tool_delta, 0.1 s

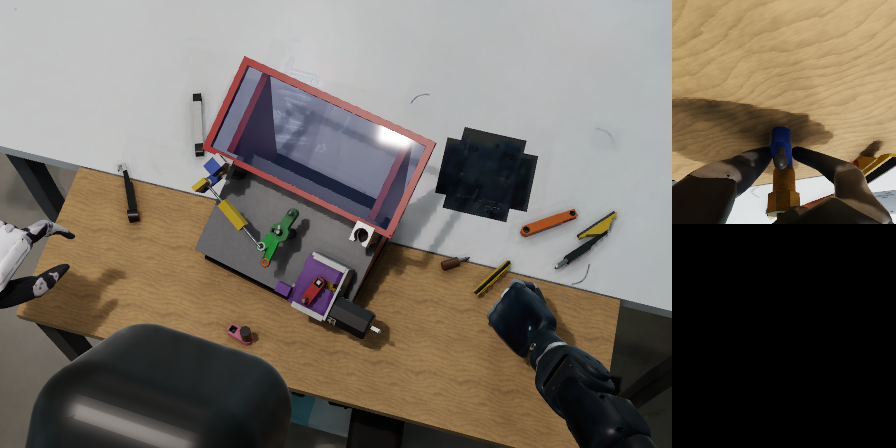R 270 1309 440, 31 86 40, -79 0 61, 13, tips 1 93 167, 1 130 179, -12 97 120, -32 101 120, -51 103 119. L -343 1099 460, 65 68 34, 19 -58 79, 34, tips -13 107 156, -14 163 161, 5 116 106, 20 117 104, 41 119 105. Camera 1315, 0 91 41, 100 0 0

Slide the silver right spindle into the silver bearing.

R492498489500500500487t500500500 L500500500500500500506t500500500i500500500m500500500
